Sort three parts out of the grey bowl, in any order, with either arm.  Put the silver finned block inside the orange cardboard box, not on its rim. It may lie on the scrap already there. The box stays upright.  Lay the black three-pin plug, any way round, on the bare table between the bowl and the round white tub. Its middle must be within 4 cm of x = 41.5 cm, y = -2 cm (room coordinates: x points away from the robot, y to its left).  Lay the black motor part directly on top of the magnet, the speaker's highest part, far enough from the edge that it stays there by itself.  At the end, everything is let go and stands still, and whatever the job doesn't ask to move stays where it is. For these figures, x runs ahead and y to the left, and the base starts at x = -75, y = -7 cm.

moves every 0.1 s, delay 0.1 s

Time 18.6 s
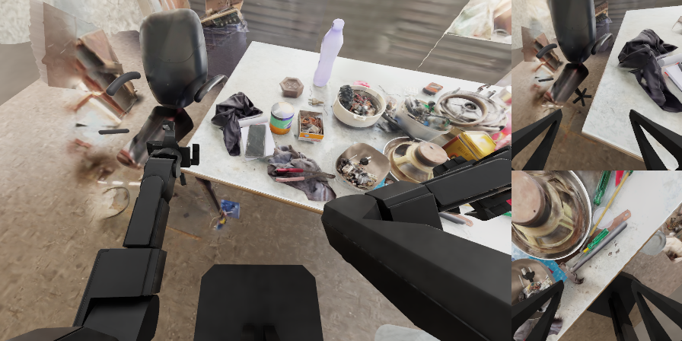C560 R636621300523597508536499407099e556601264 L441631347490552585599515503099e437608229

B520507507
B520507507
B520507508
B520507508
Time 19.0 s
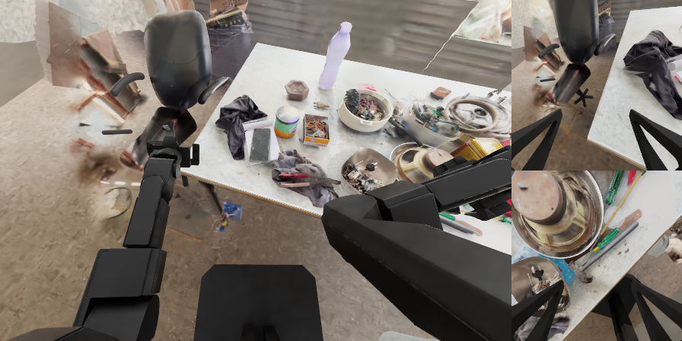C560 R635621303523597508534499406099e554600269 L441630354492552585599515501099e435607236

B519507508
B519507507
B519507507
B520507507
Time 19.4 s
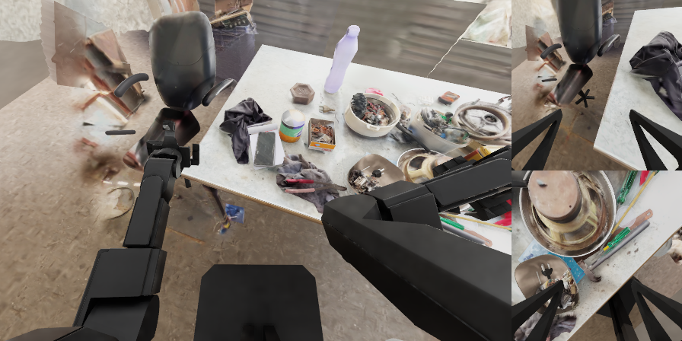C560 R632620298523597508535499406099e552599263 L438630347491552585599515502099e433607229

B520507508
B520507508
B520507508
B520507507
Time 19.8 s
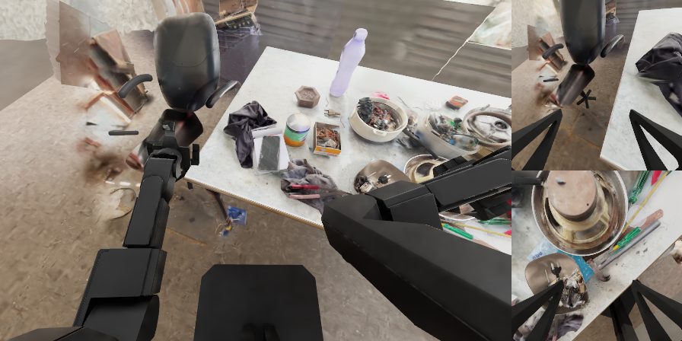C560 R632620302523597508535499406099e552599267 L438629351490552585599515502099e433606233

B520507507
B520507507
B519507508
B519507508
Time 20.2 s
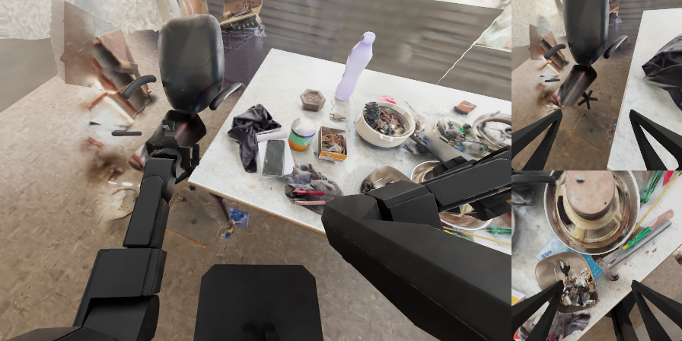C559 R629618302523597508535499406099e549598268 L435628352491552585599515502099e430605234

B519507508
B520507508
B520507507
B520507507
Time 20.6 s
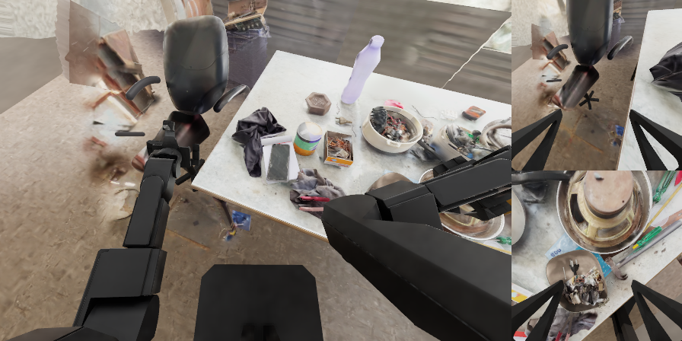C560 R634620297523597508534499406099e553600263 L440630348491552585599515501099e434607230

B520507508
B520507508
B520507508
B520507508
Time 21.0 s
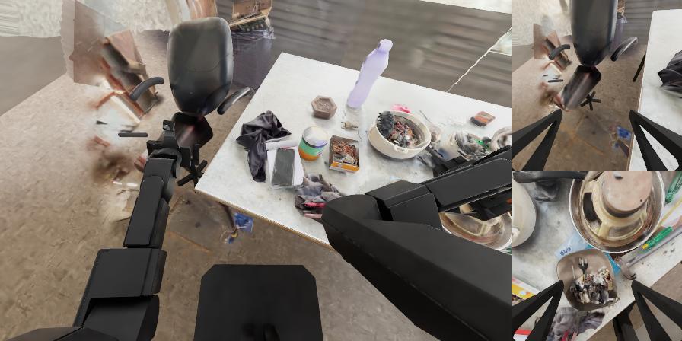C559 R633619303523597508535499406099e552598268 L438629352491552585599515502099e433606234

B520507507
B520507507
B515505505
B510504503
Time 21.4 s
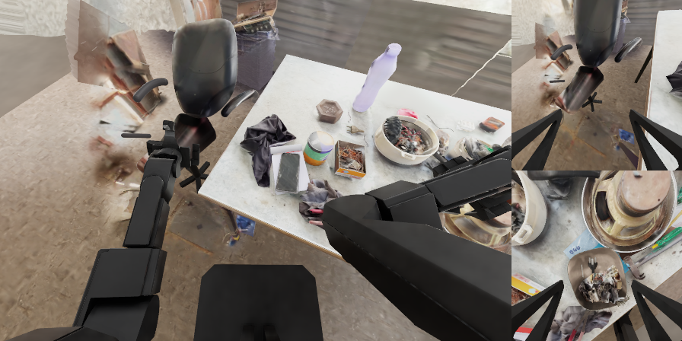C560 R635624301523597508536499407099e555603265 L440633349490552585599515503099e436611230

B506502502
hold
hold
hold
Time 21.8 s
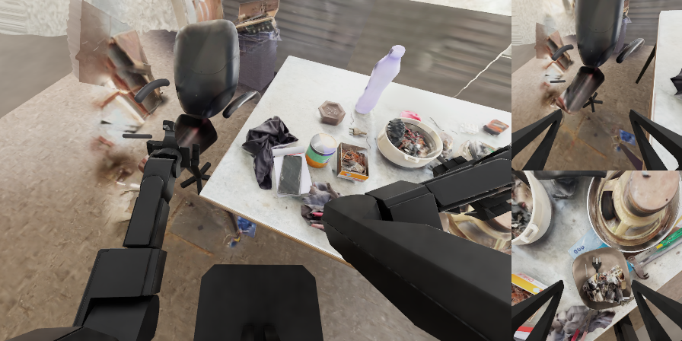C560 R635624301523597508536499407099e555603266 L440633348490552585599515503099e436611230

hold
R500502499500508500500
R500505499501516500500
R496507505502518502500
R492509507502518503500e482478532
R492509507502518503494e482476533
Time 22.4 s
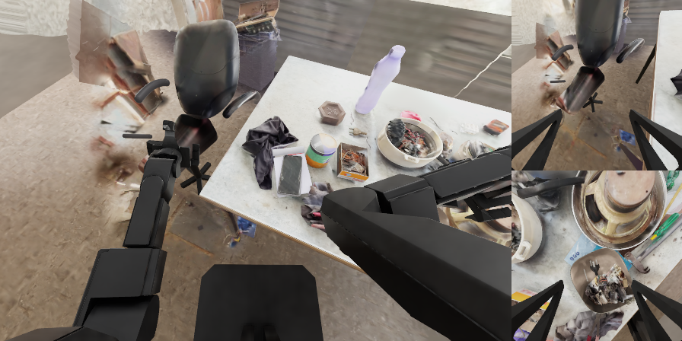C560 R637625298527596502514499401099e553600270 L440633348490552585599515503099e436611230

R490509508503519504494
R493509505501517503494
R493511503501517503500
R495509505501518502500e496479523
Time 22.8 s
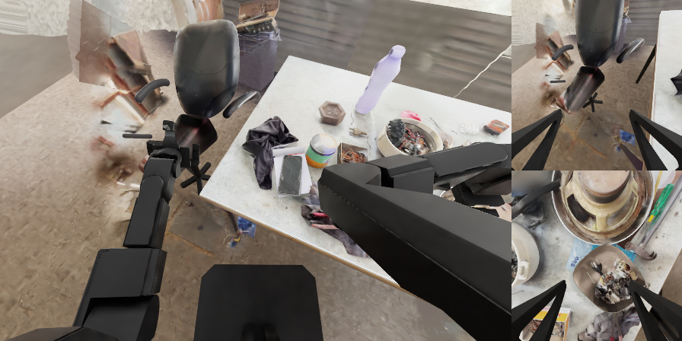C560 R636627299526597498485501401092e550593279 L440633348490552585599515503099e436611230

R495507507501518502500e499478524
R494507508503519503495
R497508505502518502495
R499508502502518502494
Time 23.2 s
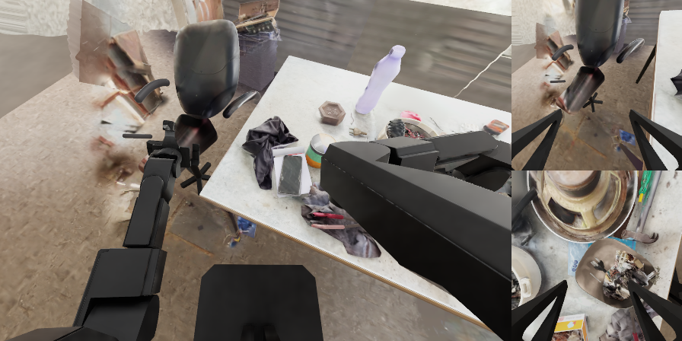C560 R634630299524597491459502409087e549587287 L440633348490552585599515503099e436611230

R503505504502519502500
R503504504502519501500
R502506506503519501500
R501506504502519502500
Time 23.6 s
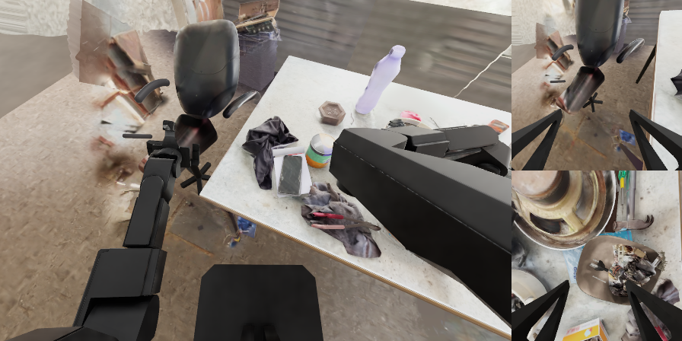C560 R634632299521597486435503424083e553583291 L440633348490552585599515503099e436611230

R502505503502519502500
R503504504502519501493
R502504502502519501493
R502505503502519501494
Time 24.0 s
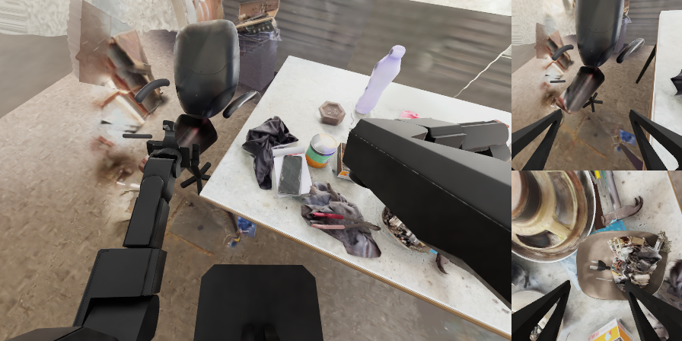C560 R634635299516597483417503445078e558580294 L440633348490552585599515503099e436611230

R503504501501519501500
R504503501502519501500
R503503502502520501500e512472519
R502502500502521501495e512467521
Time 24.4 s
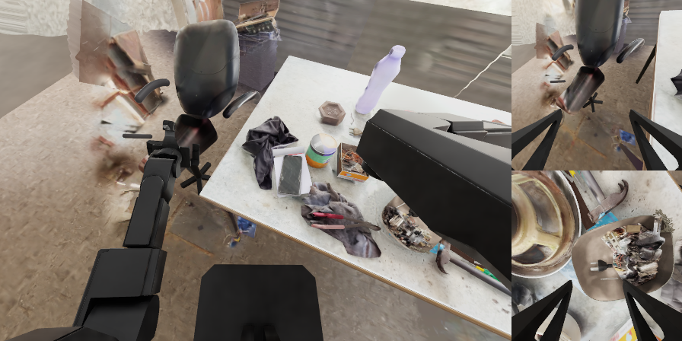C560 R634638299511597479405504468074e564576297 L440633348490552585599515503099e436611230

R499502503505522502495
R500503498503522501495
R500505494501523501500
R501504496502523501500
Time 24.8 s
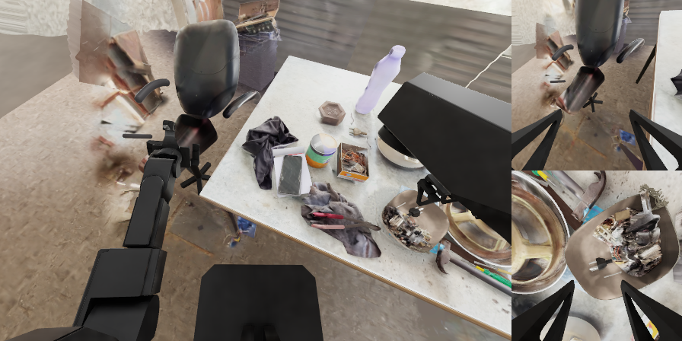C559 R633633302505598479400504496067e567559305 L440627351491552585599515502099e436604233

R501503498503522501500
R500503496502522501495
R500504496501522501495e509495501
R500504497502522502494e507500499
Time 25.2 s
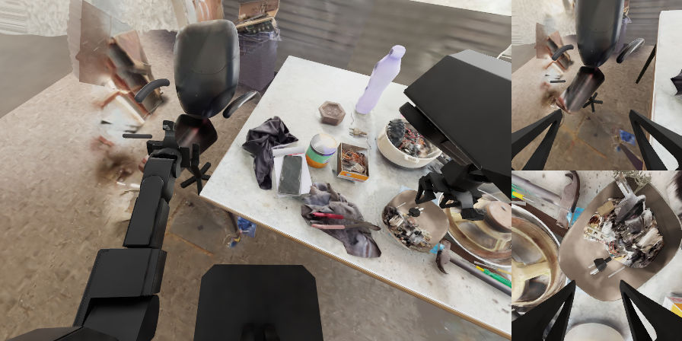C559 R634635303499598481403504525063e571552308 L440627351491552585599515502099e436604233

R501506492500520500500
R501506492500522501500
R500506492500522502500
R502503498502522501495e504503498
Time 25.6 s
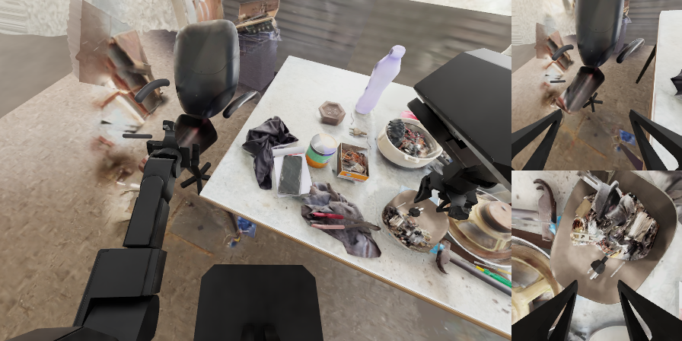C559 R633638301493598482414504551058e573551308 L440627351491552585599515502099e436604233

R500503502502521501495e499507498
R501505493498518499495
R498509494499519500500
R496509497501520501500
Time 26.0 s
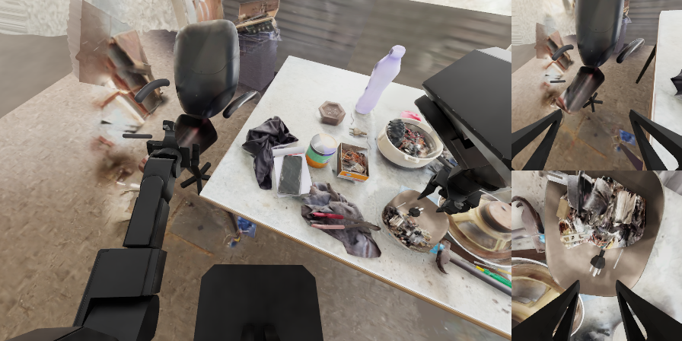C559 R635638302489599487433502574052e575550308 L440627351491552585599515502099e436604233

R498507499502520501500e498509497
R502506496501521501495e498513495
R504507490497518499495
R499507495499510500500
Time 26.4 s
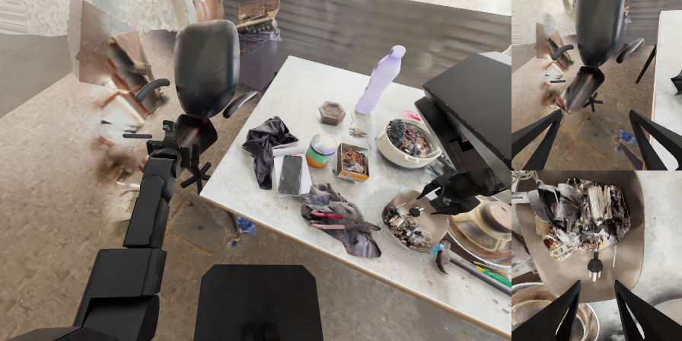C560 R635646300486599492458501591048e576557305 L440633348490552585599515503099e436611230

R497503503502502501500e499505498
R498502504e497505499
R501502498
R500503497
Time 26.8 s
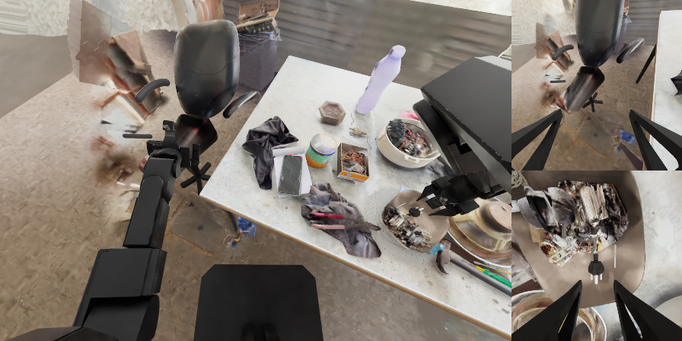C560 R634647300485599494463500593046e575558305 L440633348490552585599515503099e436611230

R500502498
R500502499
hold
hold
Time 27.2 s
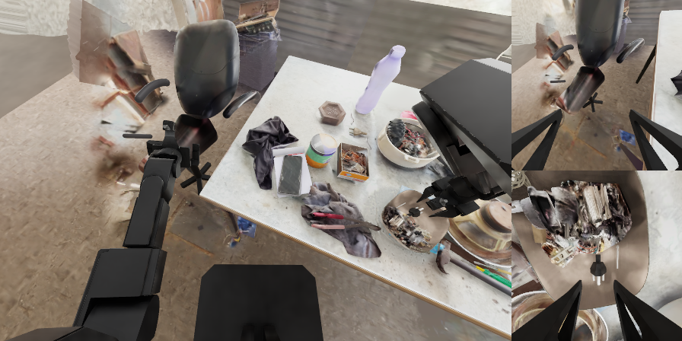C560 R635647299485599493463501593046e575559305 L440633348490552585599515503099e436611230

R499501501
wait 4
R499508501
R498517500499499501500
R496520499e494526488
R496519499e492528487
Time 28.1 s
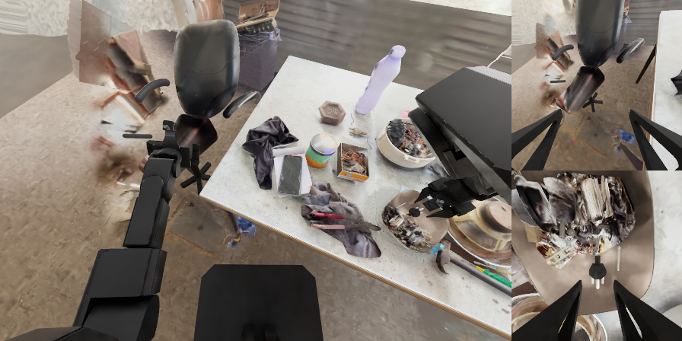C560 R634651300484599494463500593046e575562303 L440633348490552585599515503099e436611230

R498515496498498499500
R499510500
R501504502e494514492
R500503500e492517490
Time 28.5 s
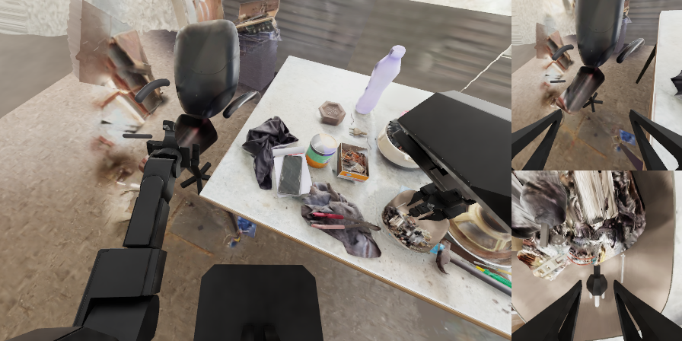C560 R633656300484598494463499593046e573570300 L440633348490552585599515503099e436611230

R500504494497498499460
R500501499499499500460
R500501498499500500468
R500501498500500500472
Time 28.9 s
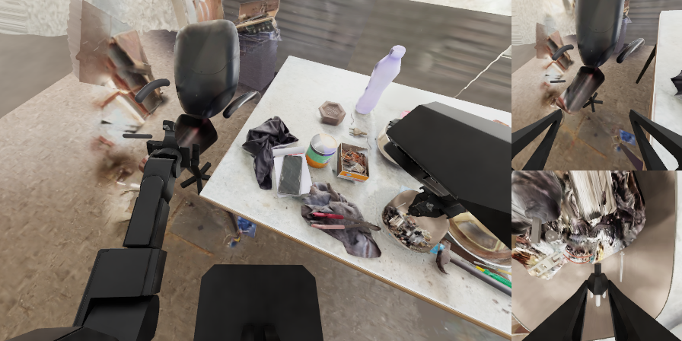C560 R633656300485599493462500592029e571573298 L440633348490552585599515503099e436611230

R500501498500500500472
R500501497499500500472
R501495499
R502490502
R503475505500503500490
R504463506500505499490e490490508
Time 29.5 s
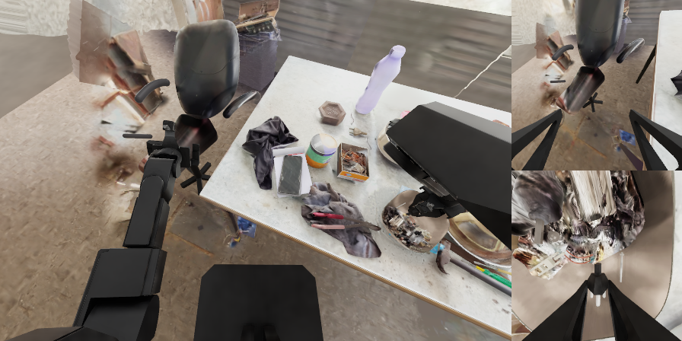C560 R633655300483598492462501592029e571573298 L440633348490552585599515503099e436611230

R505458514501508498490e488486510
R504465516500508497490
R500476523501514499490
R500482528502518499490
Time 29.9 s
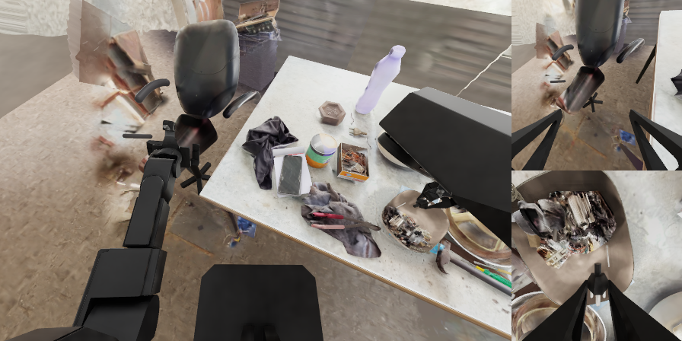C559 R633638304483598493474503596029e567563303 L440627351491552585599515502099e436604233

R496491534503518500490
R493495541503518501490e500493504
R493496543504517501490e502497502
R496496540502515499490
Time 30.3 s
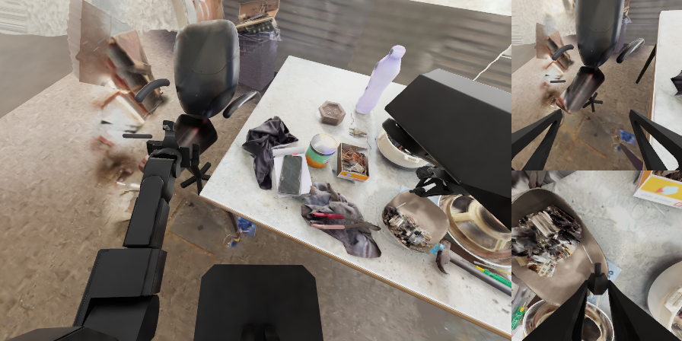C559 R631635314482598497504503600029e567558305 L440627351491552585599515502099e436604233

R494499537502516500490
R495499538504516501490
R498507535505514501490e515506495
R504514526504512500490e521513491
